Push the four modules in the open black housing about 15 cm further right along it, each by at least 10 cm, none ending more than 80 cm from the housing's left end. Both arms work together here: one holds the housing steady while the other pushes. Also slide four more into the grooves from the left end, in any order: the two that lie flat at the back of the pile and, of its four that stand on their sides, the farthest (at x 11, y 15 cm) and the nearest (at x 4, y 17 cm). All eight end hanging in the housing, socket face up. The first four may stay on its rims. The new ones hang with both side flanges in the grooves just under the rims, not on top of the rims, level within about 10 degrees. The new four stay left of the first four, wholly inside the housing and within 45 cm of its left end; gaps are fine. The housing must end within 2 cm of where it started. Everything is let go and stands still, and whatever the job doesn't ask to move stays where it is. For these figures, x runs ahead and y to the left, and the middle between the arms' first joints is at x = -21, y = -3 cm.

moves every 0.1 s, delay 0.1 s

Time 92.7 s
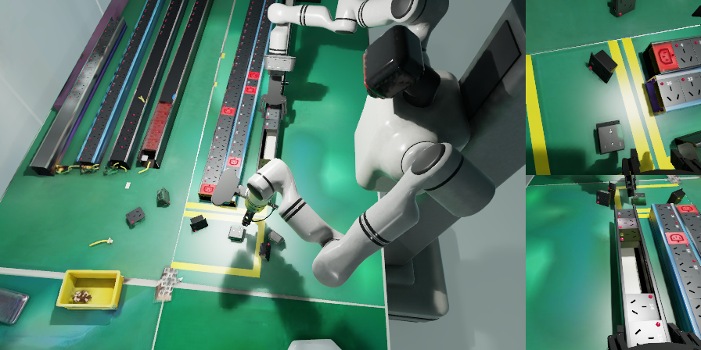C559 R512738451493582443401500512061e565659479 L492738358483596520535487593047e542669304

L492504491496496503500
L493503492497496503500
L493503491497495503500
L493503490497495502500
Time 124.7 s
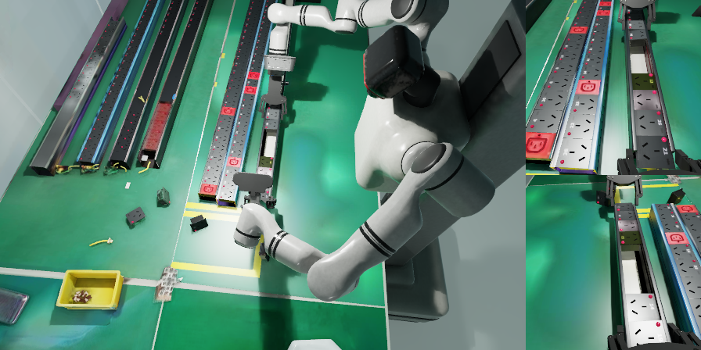C559 R512738451493582443401500512061e565659479 L502739373507578562599500488059e538659292

L499506487
L497510478500500501500
L498507483
L500502494
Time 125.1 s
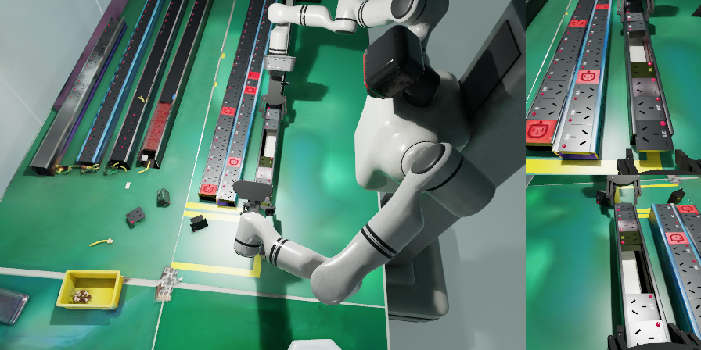C559 R512738451493582443401500512061e565659479 L502742367507579561599501488059e539659290

L499499498
L499499499500500500460
L499499499500500500460
L499499500500500500465
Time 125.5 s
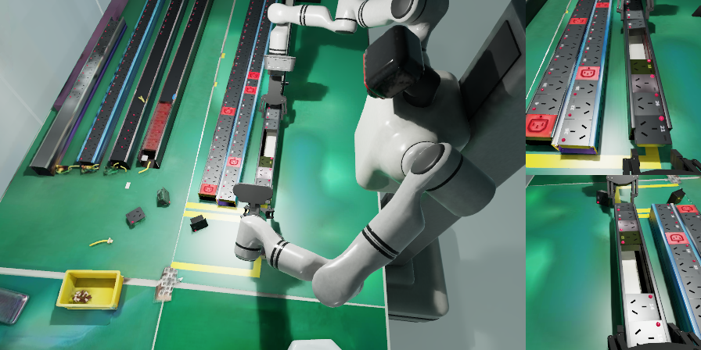C559 R512738451493582443401500512061e565659479 L502742366507579561599501488037e540659290

L499499500500500500484
L499499500501500500494
hold
hold
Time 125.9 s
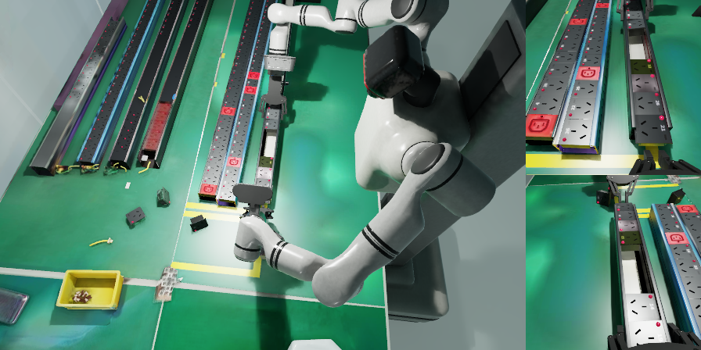C559 R512738451493582443401500512061e565659479 L501742366507579562599502487012e540659290

hold
L502500507
L502500514
L502500516
L501499514
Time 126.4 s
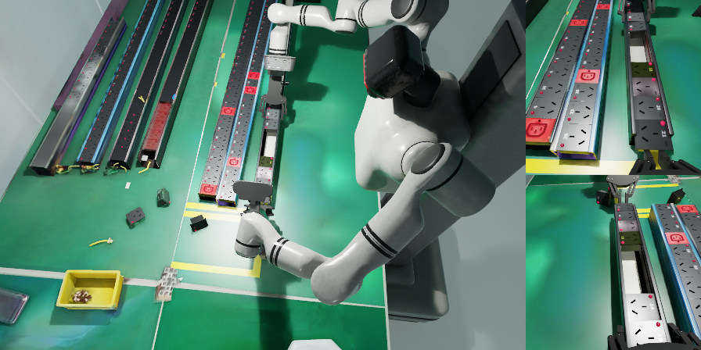C559 R512738451493582443401500512061e565659479 L502742369507579562599501488012e539660291

L502498512
L501499507
L500499507
L500499508
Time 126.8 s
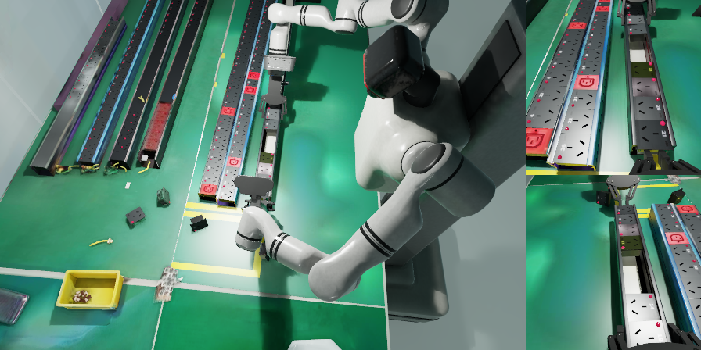C559 R512738451493582443401500512061e565659479 L502742372507578562599501488012e538660292

L501499509
L501499509
L500499508
L500499505
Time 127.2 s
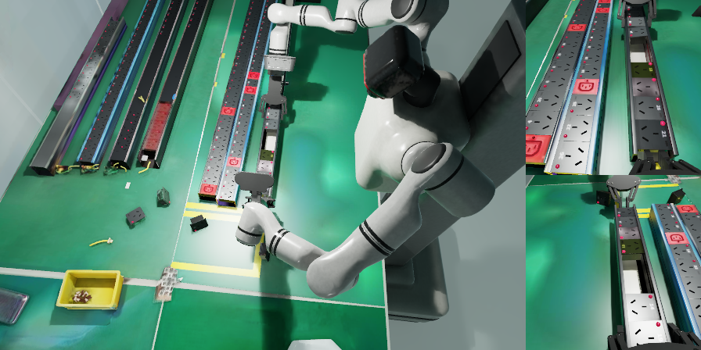C559 R512738451493582443401500512061e565659479 L503742375507578562599501488012e538660293

L500500503
hold
hold
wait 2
R500501499500500500514 L499495492
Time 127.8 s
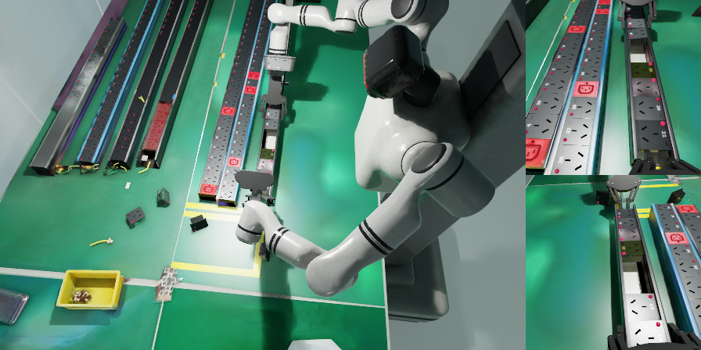C559 R512738451493582443401500512061e565659479 L503742376507578562599501488012e538660293

L498490484
R500491503 L496478480
R501480507 L497469481
R501477511 L496467481499499500540
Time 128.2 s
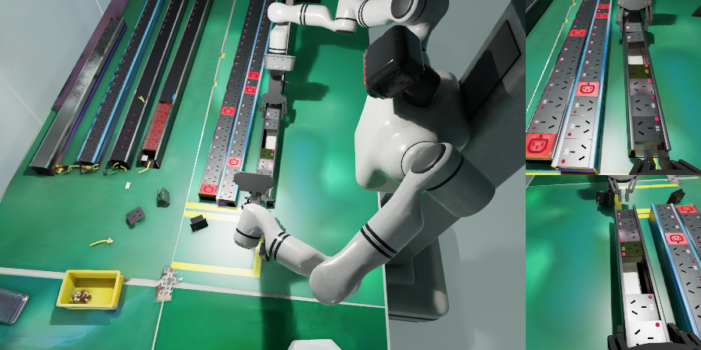C559 R512736452493582443401500512061e566658480 L502735371507578562599501487012e538657289

R501479513 L497469479499499500540
R500482512 L497472481499500501538
R500478516 L498486488499500500519
R501475519 L499497495500500500507
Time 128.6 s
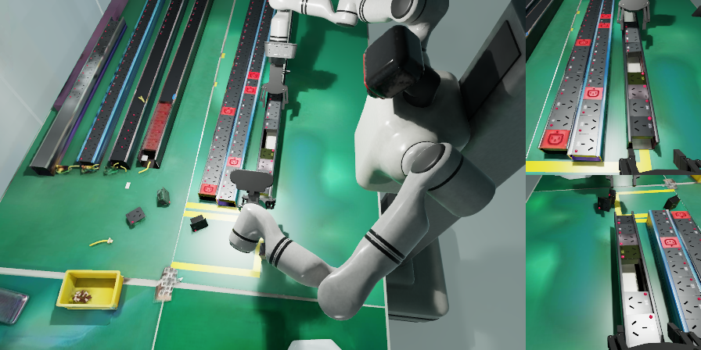C559 R513728457493582443401501512061e566654483 L501723365507579562599501488058e539651283

R500476520
R500486511
R499487508
R500486508
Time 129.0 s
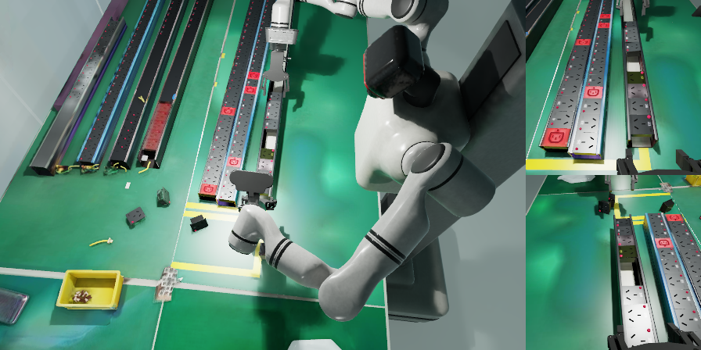C559 R513721463493582443401501512061e565649486 L501723364507579562599502487061e539650282

R499486510
R500489508
R499490506
R499491504
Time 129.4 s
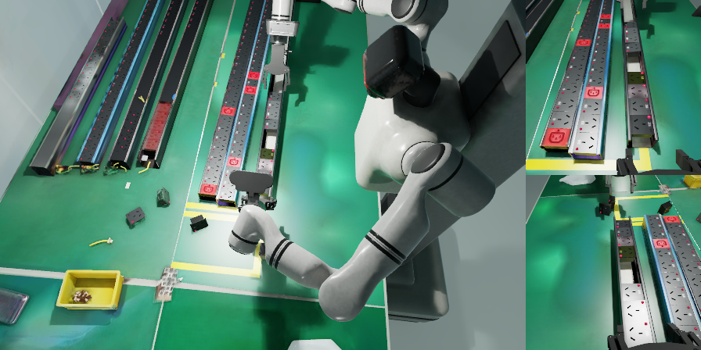C559 R514717467493582443401501512061e565646487 L501723364507578562599502487061e539650282

R499492504
R499492504
R499492504
R499493503
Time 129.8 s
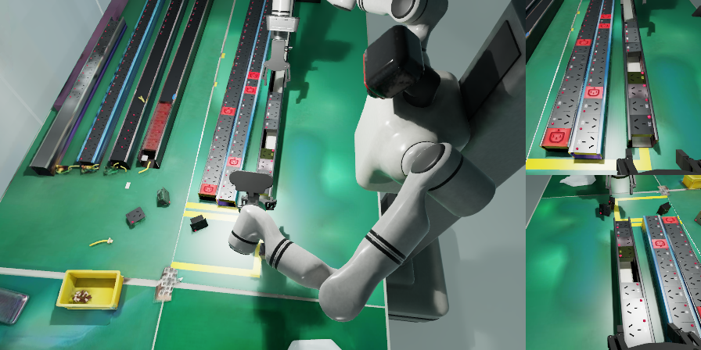C559 R514715469493582443401501512061e564645488 L501723364507578562599502488061e539650282

R499495501
R499497500
R499497500
R499497500
R499497499
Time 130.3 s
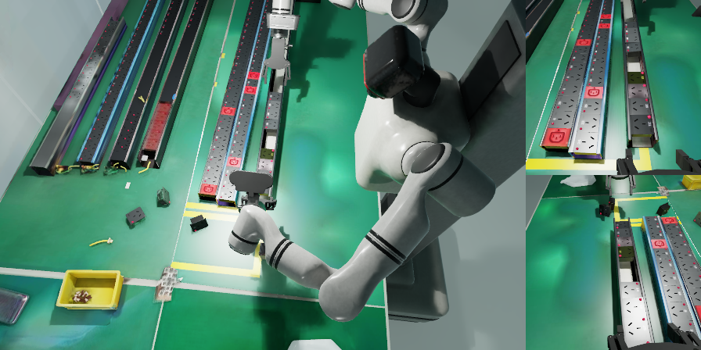C559 R514714469493582443401501512061e564644488 L501723364507578562599502488061e539650282

hold
hold
hold
hold
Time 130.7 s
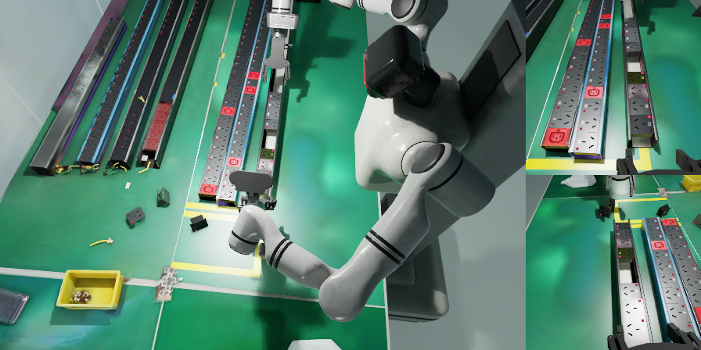C559 R514714469493582443401500512061e564644488 L501723364507578562599502488061e539650282

hold
hold
hold
hold
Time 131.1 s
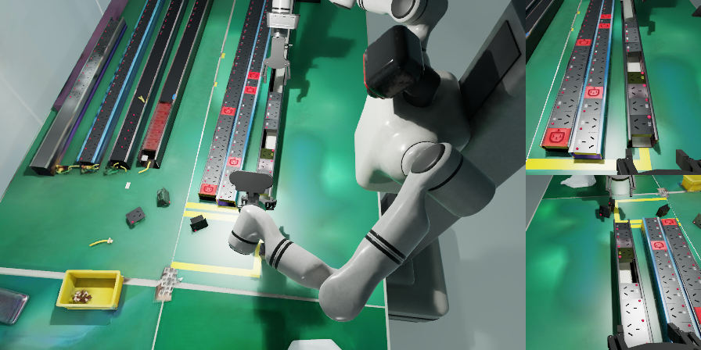C559 R514714469493582443401500512061e564644488 L501723364507578562599502488061e539650282

hold
hold
hold
hold
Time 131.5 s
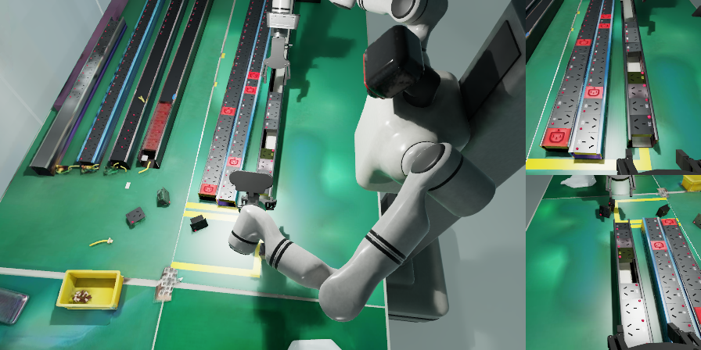C559 R514713469493582443401500512061e564644488 L501723364507578562599502488061e539650282

hold
hold
hold
hold
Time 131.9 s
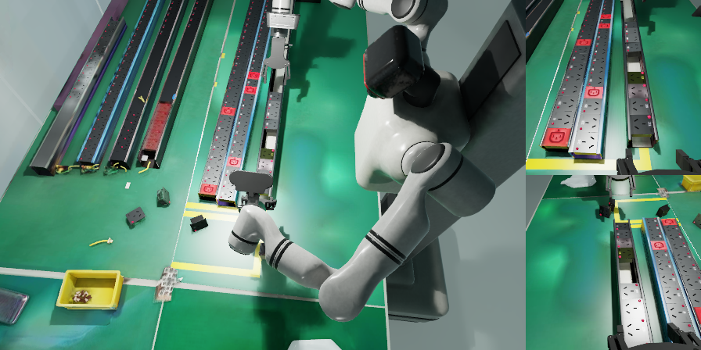C559 R514713469493582443401500512061e564644488 L501723364507578562599502488061e539650282

done
